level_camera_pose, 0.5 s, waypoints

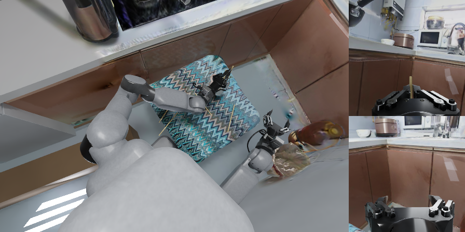R 540 874 247, 57 27 77, 80 0 -59, 88. L 321 903 521, 69 -2 72, 71 -13 -69, 5. Camera 1148, 0 96 26, 100 0 0
R635718312557527577580500441088 L580726380569498572571487431005

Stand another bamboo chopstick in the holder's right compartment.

L580736380569498573572487432000
